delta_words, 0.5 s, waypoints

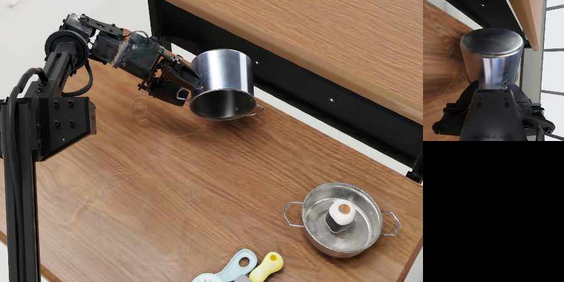R -37 521 504, 87 44 -21, 40 -89 -22, 37. Camera 613, 0 78 62, 100 0 0

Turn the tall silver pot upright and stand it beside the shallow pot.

R right 14 up 4 near 13 tipnear 21 ccw 3 tipleft 3 close 17
